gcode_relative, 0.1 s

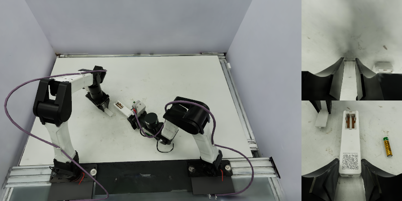R 281 53 18, 68 70 -23, 72 -70 1, 36. L 337 209 19, 5 8 -100, 71 -70 -2, 22. Camera -185 -26 867, 55 -2 -83, -4 -100 1

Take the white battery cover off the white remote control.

T1 G91 G1 X0.0 Y0.0 Z0.0 A0.0 B0.0 C0.0 S0.0
T2 G91 G1 X0.0 Y0.0 Z0.0 A0.0 B0.0 C0.0 S12.5
